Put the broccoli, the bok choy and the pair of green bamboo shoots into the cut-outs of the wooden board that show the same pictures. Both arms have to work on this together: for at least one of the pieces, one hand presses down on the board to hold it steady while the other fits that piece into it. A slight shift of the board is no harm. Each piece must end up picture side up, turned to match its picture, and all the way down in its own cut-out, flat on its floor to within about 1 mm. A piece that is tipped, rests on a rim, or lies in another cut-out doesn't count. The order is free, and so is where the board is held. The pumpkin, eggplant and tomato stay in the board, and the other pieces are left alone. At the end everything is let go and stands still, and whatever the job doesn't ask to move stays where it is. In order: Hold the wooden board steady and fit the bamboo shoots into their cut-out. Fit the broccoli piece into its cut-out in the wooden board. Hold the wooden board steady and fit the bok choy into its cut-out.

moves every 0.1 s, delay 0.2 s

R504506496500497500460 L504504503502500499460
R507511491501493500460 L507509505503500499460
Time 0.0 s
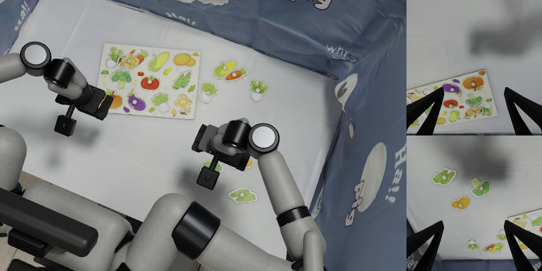C573 R514776323501600498409501542089e545711245 L427786359500600498408501539089e352708332

R513523484501489500460 L515515508505500498460
R517530479500486500475 L520520510506500497460
R519537473499484500491 L524524513508500496467
R521539471500483500500e499492492 L526525514508500495482
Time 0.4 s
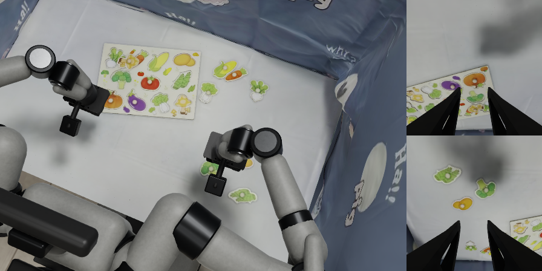C573 R518783318501600501404501529032e545710243 L432791362502600506408500540025e354713333

R520538470499483500500e500489493 L525525514508499496500e512528505
R517534471498483501500 L523523513507499496505e513525504
R512531477499486501500 L518524508505500497505
R508530480499489501500 L514523510505500498500
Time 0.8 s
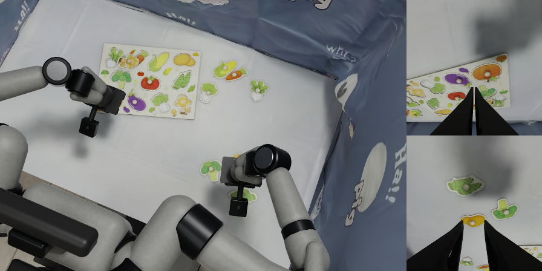C573 R528798309501600503400501508030e545709240 L442800367508598518409500541002e357724334

R502522488499494501500 L507522504
R500514494500497501500 L504517500500499499500
R499507499 L502510500
R500504500 L499509500
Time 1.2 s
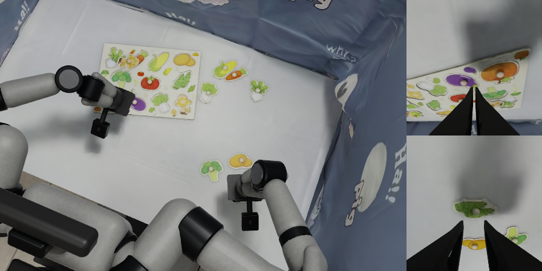C573 R530808304500600502400500498030e545711239 L446806370511597523409501541003e360731335

R500503500 L498507500
R499502500 L498507500
L498505500
L498505500
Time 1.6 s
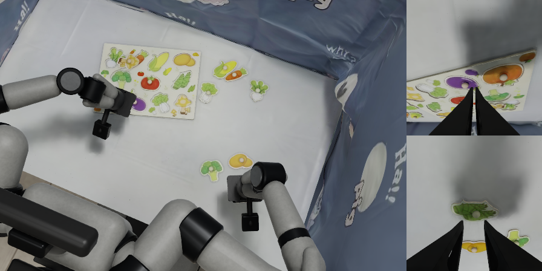C573 R530809304500600503400500497030e545713239 L447807370512597523409501541003e361732334

L499504500
L499504500
L499503500
hold
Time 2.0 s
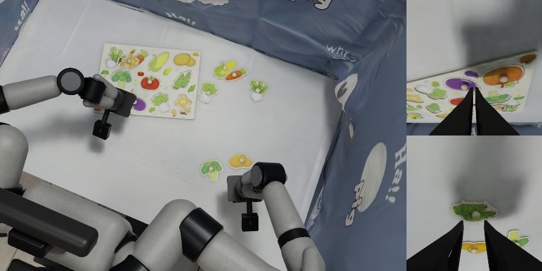C573 R530809304500600503400500497030e544713239 L446808370511597523409501541003e361733334

hold
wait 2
R499501500 L500502499
R498503500 L500505499
R499504499 L500506499
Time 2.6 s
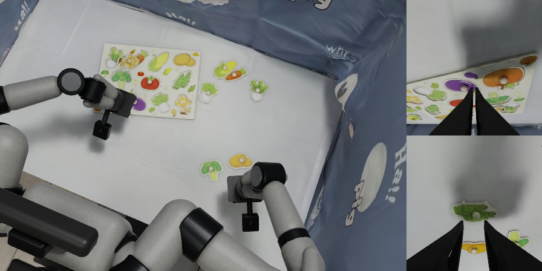C573 R530809304500600503400500497030e544713239 L446809370511597523409501540003e361733334

R499505498 L500505499
R499504499499499499500 L500504499
R499503500 L500503500
R500503501e499503500 L501504500
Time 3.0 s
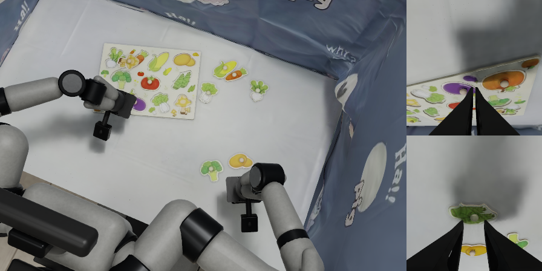C573 R529811303500600502400500496030e544715238 L446810370511597523408501540003e361734334

R503504501e500499501 L501504500
R501504501 L501505499
R502502505 L500505499
R501502502 L500503498
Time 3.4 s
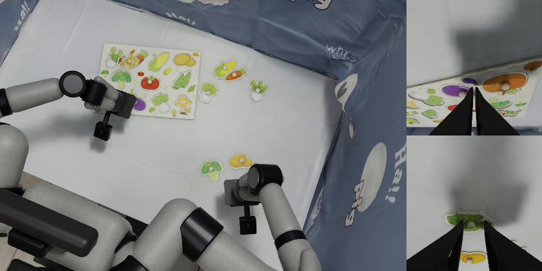C573 R529813302500600500400500495030e544717238 L446812371511597523408501540003e362735334

R500503501 L500504498
R499505501 L500504499
R499504501 L501504498
R499503499 L501503498
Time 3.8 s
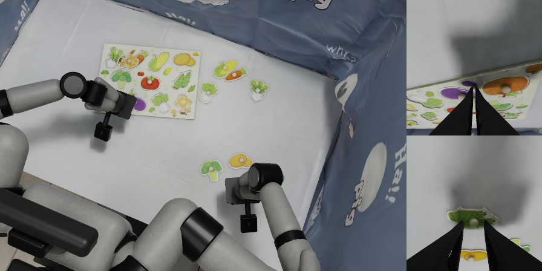C573 R530813303501600502400501495030e544718238 L446813371511597524408501540003e362736333

R500503498 L501504498
R500503498 L500504499
R500503498 L500503498
R499502498 L499503498
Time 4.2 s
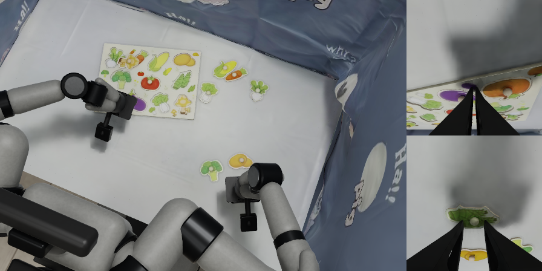C573 R530814304501600502400501496030e544720238 L446814371511596524408501540003e362737333

R499502498 L499502498
R499501498 L499502498
R499501498 L499503498
R499501498 L499502498
R499501498 L499502498
L499502498
L499502498
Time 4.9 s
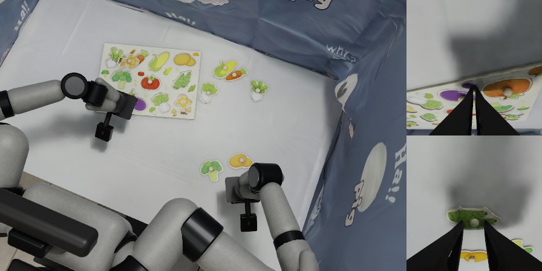C573 R530814304501600502400501496030e543720238 L446814371511596524408501540003e362737333

L499502498
R500501499 L499502498
R500502498 L499502498
R500502498 L499502498
L499502498
R500500502501500500470 L499502498
R500500502501500500470 L499502498
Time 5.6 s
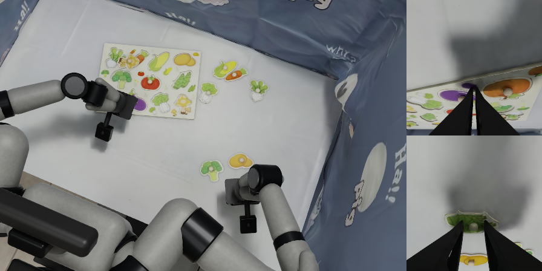C573 R529815303500600501400501496030e543720238 L446814371511596524408501540003e362737333

R500500502501500500484 L499502498
R500500501501500500489 L499502498
R500500501501500500489 L499502498
R500500501501500500489 L499502498
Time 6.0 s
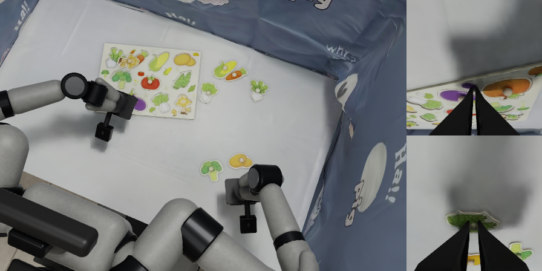C573 R529815303500600502400500496012e544720238 L446814371511596524408501540003e362737333

R500498501 L499503498
R500497501 L499503498
R500496501 L499503498
R500495502 L499504498
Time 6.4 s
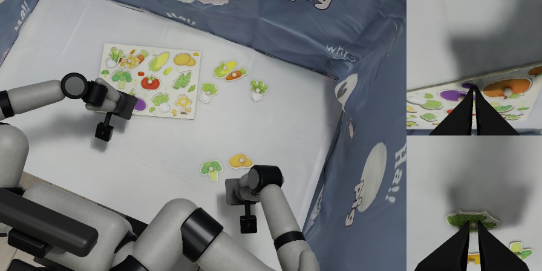C573 R530814303501600502400501496012e544718238 L446814371511596524408501540003e362737333

R499493502 L499504498
R499493502 L499504498
R500492502 L498504497
R500492503 L498504497
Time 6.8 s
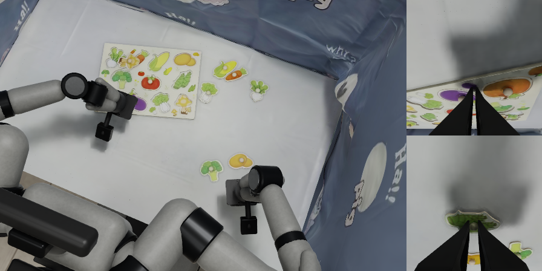C573 R530814302500600501400500496012e544717238 L447814371512596524408501540003e362737333

R500494502 L498504497
R499496502 L498504497
R498497502 L498504497
R497497502 L498504497
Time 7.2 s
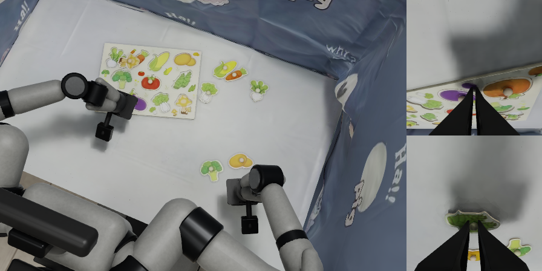C573 R530812302501600501400501496012e544715239 L447814371512596524408501540003e362737333

R498497502 L498504497
R498498502 L498504497
R500498502 L498504497
L498504497
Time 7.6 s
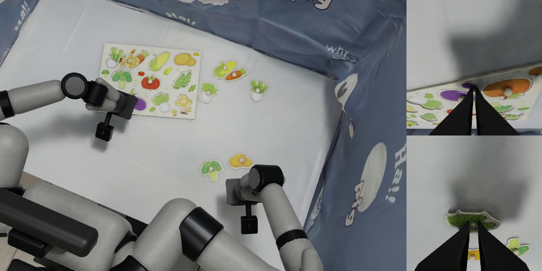C573 R530812302501600502400501496012e544714239 L447814371512596524408501540003e362737333

L498504497
L498504497
L498504497
R496495508500506500490 L498504497
R493490516500511500490 L498504497
R490488529500518499490 L498504497
R488489536500523498490 L498504497
R481492546501527499490 L498504497
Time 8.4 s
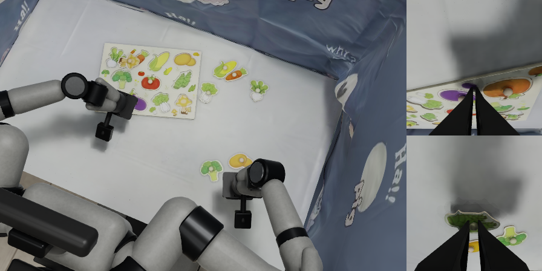C573 R527809308501600501401500512012e544718241 L447814371512596524408501540003e362737333

R481495552502531499490 L498504497
R480498553502532499490 L498504497
R477499551501532499490 L498504497
R476499550501532500490 L498504497
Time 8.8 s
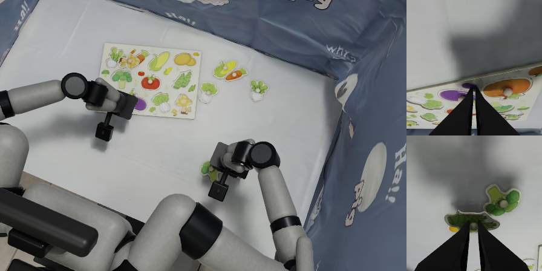C573 R520807324502600501412501547012e542728246 L447814371512596524408501540003e362737333

R475499549501531500490e484530532 L498504497
R476499549500531500490e482525538 L498504497
R478498551500531499490 L498504497
R479495553501532499490 L498504497
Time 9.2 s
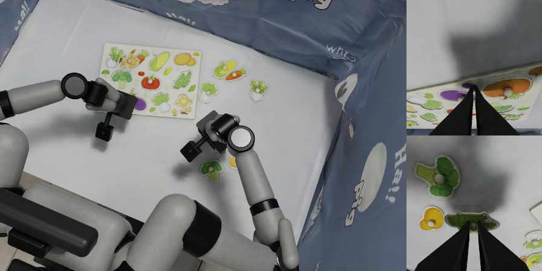C573 R510808345503600499447502585012e535743259 L447814371512596524408501540003e362737333

R474498550500531500490e472516549 L498504497
R472499549500531500490e471506553 L498504497
R477495552501531498490 L498504497
R476492554501531499490 L498504497
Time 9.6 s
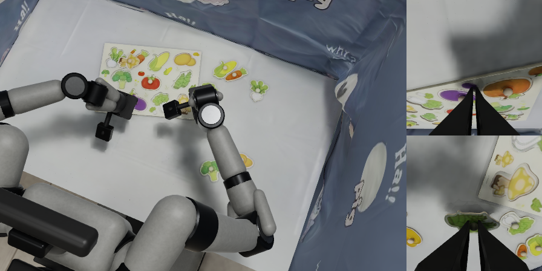C573 R502808364503600497491503600012e524750277 L447814371512596524408501540003e362737333

R471496551500531500490e455489559 L498504497
R472496546500528500490 L498504497
R476493546501526499490 L498504497
R480498538501521500490 L498504497
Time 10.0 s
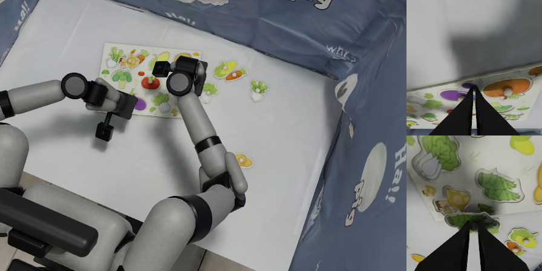C573 R494808383504600495536504593012e509748298 L447814371512596524408501540003e362737333

R482505530501516501490e458472536 L498504497
R486507517501509501490e474477523 L498504497
R493505507500505500490 L498504497
R498503502 L498504497
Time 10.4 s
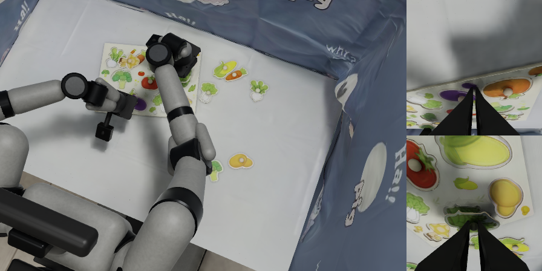C573 R488810395503600494556503582012e494741312 L447814371512596524408501540003e362737333

R499505498 L498504497
R499504497 L498504497
R500504496e504495500 L498504497
R500504497e503495501 L498504497
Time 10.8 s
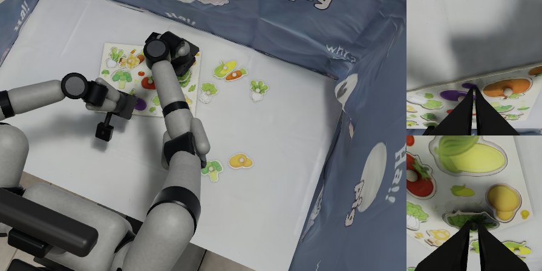C573 R488811395503600495558502581012e492739314 L447814371512596524408501540003e362737333

R503502499 L498504497
R506499501 L498504497
R504500500 L498504497
R503500500 L498504497
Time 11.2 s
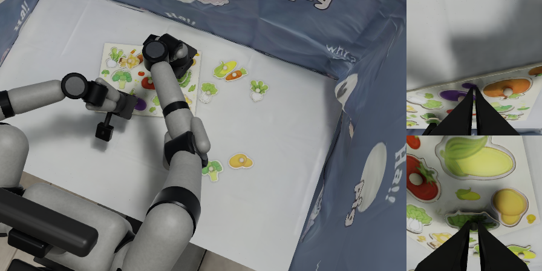C573 R487812394502600495558503582012e493738314 L447814371512596524408501540003e362737333

R503500500 L498504497
L498504497
L498504497
L498504497
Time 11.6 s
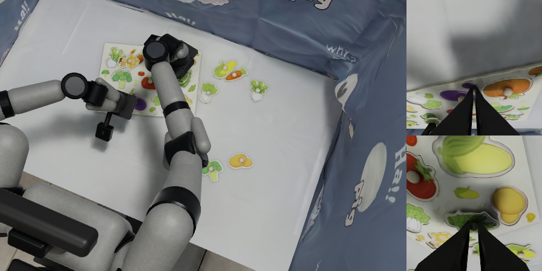C573 R487812394503600495558503581012e493738314 L447814371512596524408501540003e362737333

L498504497
R501500499 L498504497
R503501497501499500490 L498504497
R504502496 L498504497
R502504495 L498504497
R500505494 L498504497
R498505494e505496499 L498504497
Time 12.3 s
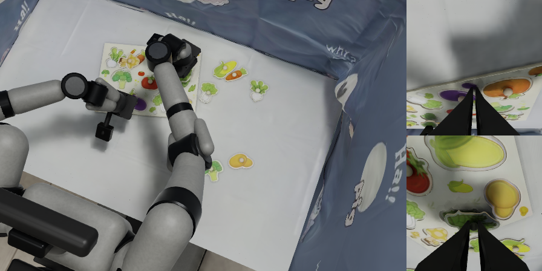C573 R490811395504600497558500582012e495739313 L447814371512596524408501540003e362737333

R497505493e505495500 L498504497
R499503496 L498504497
R502500500 L498504497
R499502499 L498504497
